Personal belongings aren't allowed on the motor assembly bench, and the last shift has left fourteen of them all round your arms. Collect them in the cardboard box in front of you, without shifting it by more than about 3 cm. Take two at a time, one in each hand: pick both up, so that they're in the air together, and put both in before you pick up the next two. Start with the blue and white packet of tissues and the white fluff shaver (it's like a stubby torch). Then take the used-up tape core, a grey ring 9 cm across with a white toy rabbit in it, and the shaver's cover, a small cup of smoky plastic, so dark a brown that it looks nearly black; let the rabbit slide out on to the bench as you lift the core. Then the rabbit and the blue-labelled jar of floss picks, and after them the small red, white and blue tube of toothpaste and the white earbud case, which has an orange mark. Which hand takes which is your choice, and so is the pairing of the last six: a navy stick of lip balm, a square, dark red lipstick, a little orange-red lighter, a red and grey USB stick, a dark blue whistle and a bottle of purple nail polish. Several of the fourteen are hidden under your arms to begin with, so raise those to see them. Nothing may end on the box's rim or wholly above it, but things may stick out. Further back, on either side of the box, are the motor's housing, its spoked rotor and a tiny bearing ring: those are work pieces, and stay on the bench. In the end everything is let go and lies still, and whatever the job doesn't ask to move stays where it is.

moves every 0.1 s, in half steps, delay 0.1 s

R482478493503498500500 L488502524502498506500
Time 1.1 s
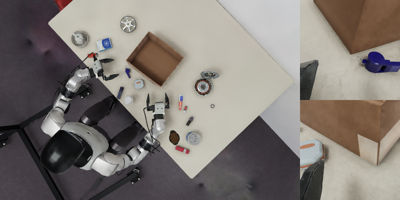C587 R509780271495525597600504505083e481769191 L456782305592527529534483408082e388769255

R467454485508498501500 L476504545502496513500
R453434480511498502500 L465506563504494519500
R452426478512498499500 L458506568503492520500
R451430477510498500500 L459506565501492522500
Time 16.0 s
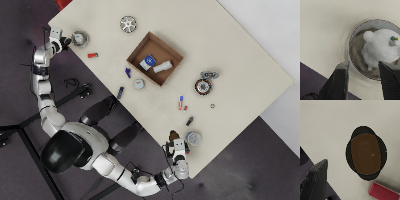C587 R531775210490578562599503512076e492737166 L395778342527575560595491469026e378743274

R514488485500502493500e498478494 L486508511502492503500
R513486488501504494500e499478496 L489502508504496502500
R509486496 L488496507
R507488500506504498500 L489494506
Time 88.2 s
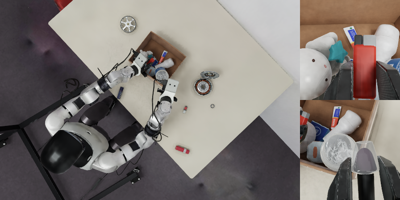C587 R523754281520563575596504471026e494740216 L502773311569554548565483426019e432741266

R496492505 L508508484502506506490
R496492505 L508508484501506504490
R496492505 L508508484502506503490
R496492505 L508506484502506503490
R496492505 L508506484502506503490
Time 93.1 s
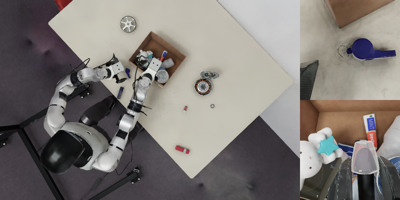C587 R507774309534560572587509451026e475740234 L465785300558578523538500407082e401750276

R494504499 L511494492
R494506499 L511494492
R494506499 L508494494
R494506499 L506496498
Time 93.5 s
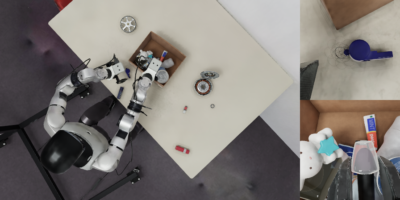C587 R507774309534560573587510452026e475741234 L466784300559578523536500407082e401750276

R494506499 L504496499
R494506499
R494506499
R494506499
R496504501497500500518
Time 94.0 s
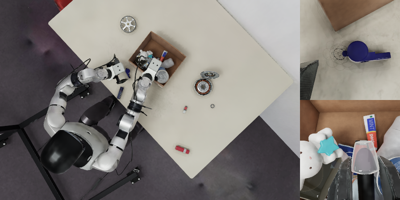C587 R507774309534560572587509452026e475740234 L466784299559578523536500407082e401750276

R496504501497500502518
R496504501498500501516
R503504498
R505502496
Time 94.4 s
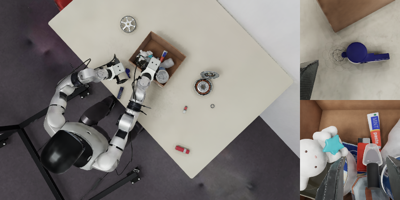C587 R506774309533560573588509453043e475740234 L466784299559577523536500407082e402750276

R506504495
R505474496 L500504500
R505444496 L503508500
R508446497 L501508502
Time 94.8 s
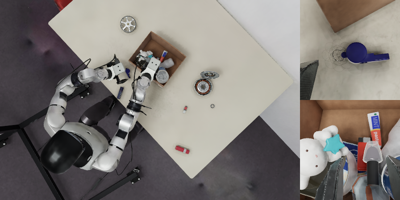C587 R505773308533562571587508452044e476739234 L467784299559577522536500407082e402750276

R519432496504494499500 L500510503
R530428487506486498500 L500510503
R535422484506484495500 L500512503
R540446473505488496500 L501512502
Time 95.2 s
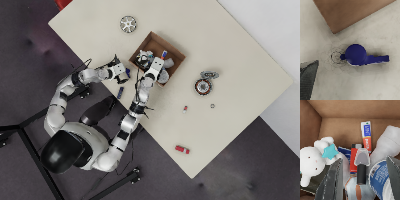C587 R511763306530561573589509456044e479737233 L467785299560577523535500406082e402750276

R549466462502492499500 L500514500
R562476452502494499500 L498514501
R556488448500494500506 L498514501
R554498445500496500506 L500516503
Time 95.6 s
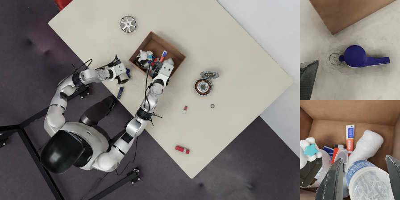C587 R520760297527562574591509459046e486736228 L468786299560577523535500406082e402751275

R554502445497496500500 L500516503
R535494467 L498512501
R534502465 L498512501
R537510455499500498500 L500514500
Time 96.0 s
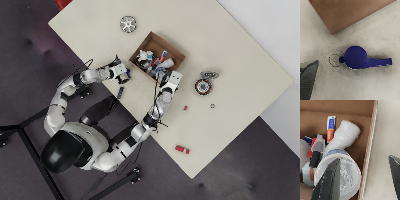C587 R527762290524564573592510461049e491738222 L468787300560577523535500407082e403751275

R552512439 L501516502
R531500465 L498514501
R528506464499498498508 L497514502
R529512459499498498508 L498514501
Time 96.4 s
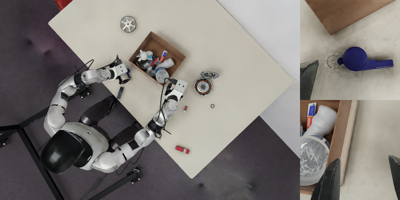C587 R533766281524566571591509460052e494741216 L469789300560577523535500407082e403751275

R542526439496500498505 L500516503
R529512461 L498514501
R527510465500498497500 L498514501
R527520455499498496500 L500514500
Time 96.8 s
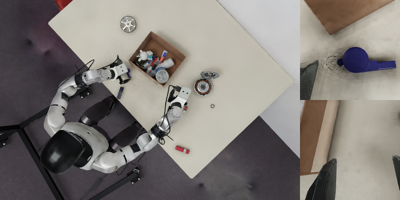C587 R537772273523568569592509461057e496743211 L469790300560577523536500407082e403752275

R535532437495500496500 L501516502
R525514459 L498514501
R523510463 L498514501
R526524451498500497500 L500512503
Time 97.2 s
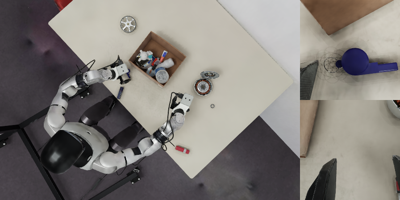C587 R541778264522571567592508461057e497745206 L470791300560577523536500407082e404752274

R531532435495500496500 L500516503
R523512461 L497512502
R522520456495500494500 L498510501
R520526453495500494500 L498512501
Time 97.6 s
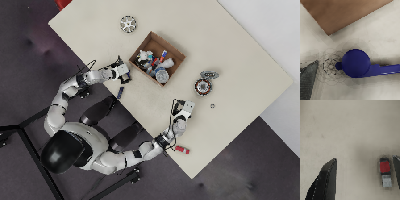C587 R543784255522573565592506462057e497747201 L470793300560577522536500407082e404752274

R524530445494500492500 L498514501
R522520456497500492500 L498512501
R519516479500500493500 L498510501
R517518493501502494500 L498510501
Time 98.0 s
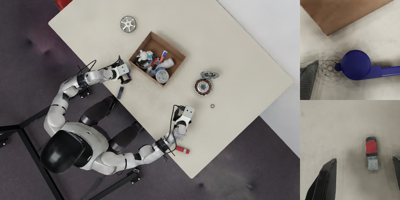C587 R545790248523575562592503462057e497749198 L470794300559577522536500407082e404752274

R516518501 L498510501
R515516504501502494500 L497508500
R516512501 L497508500
R513510500 L497508500
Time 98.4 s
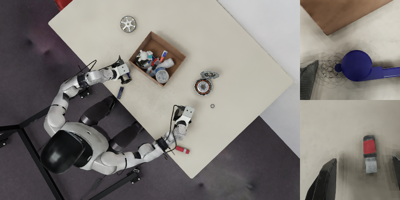C587 R546794249523575562592503462057e496749200 L471794300559577523536500407082e405753274

R513510500 L498508501
R512510503499500496500 L497508500
R512510499 L497506500
R508508494 L500504500
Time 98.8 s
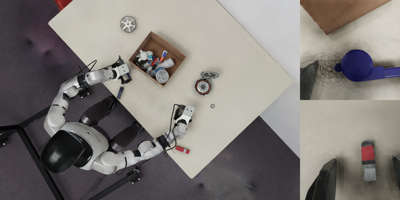C587 R547796251525574563593501462057e496748203 L471795301559577523536500407082e405753274

R503508490 L499506498
R501508492 L497506500
R501506492 L497504502
R502508489 L496504501
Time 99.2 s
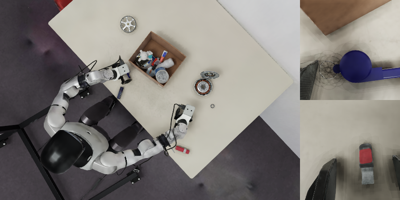C587 R548796251525573563593500462057e496748204 L471795300560577522536500407082e405753274

R500506490 L496504501
R500506490 L496504501
R501506492 L496504501
R503506490 L496504501
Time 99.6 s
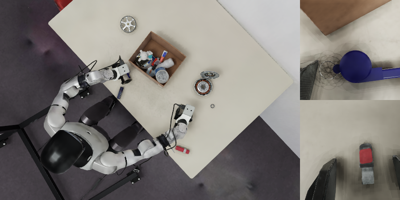C587 R548796251525574563593500463057e496748204 L471795300560577522536499407082e405753274

R503506490 L497504500
R502508489
R500508490
R501506492
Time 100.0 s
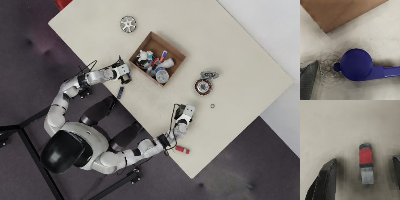C587 R548796251525573563593500463057e496747205 L471795300559577522536499407082e405753274

R501506492
R500506490
R500506490
R501506492
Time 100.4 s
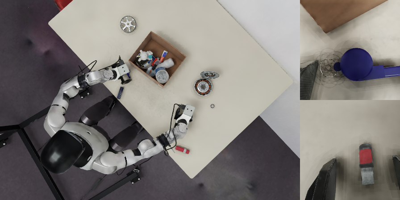C587 R548796251526573563593500463057e496747204 L470796300559577522536500407082e405753274

R503506490
R502506489
R502506489
R501506492
